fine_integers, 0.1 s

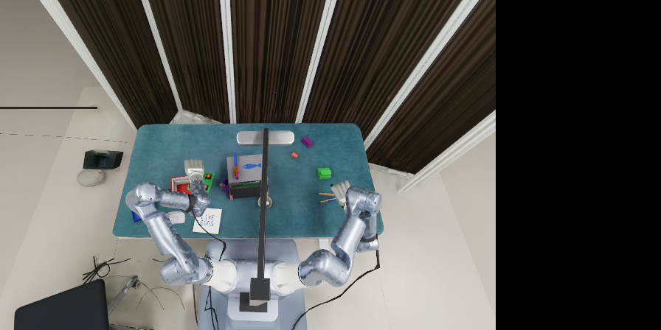R 362 -401 168, 8 3 -100, 93 35 8, 98, tips -29 71 129, -37 156 134, -34 78 77, -48 82 65, -65 81 58. L 431 262 216, -3 -5 -100, 98 18 -4, 12, tips -6 102 109, 12 111 143, 13 81 72, 32 79 72, 49 80 66. Camera -114 24 1347, 48 1 -88, 2 -100 0
36157,-40099,16820,17618,25454,1115,9790,-2872,7125,12902,-3712,15582,13369,-3422,7755,7699,-4762,8173,6452,-6528,8054,5815,43106,26240,21597,20035,24102,-846,1180,-620,10249,10892,1200,11074,14322,1309,8148,7151,3241,7855,7228,4934,8044,6591

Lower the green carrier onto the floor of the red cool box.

36157,-40097,16821,17603,25465,1118,10393,-2868,7167,12884,-3720,15535,13378,-3422,7755,7698,-4759,8173,6448,-6528,8054,5815,43345,30522,19017,18214,25583,-907,0,-614,10229,10939,1199,11054,14314,1309,8149,7150,3241,7855,7227,4930,8046,6578
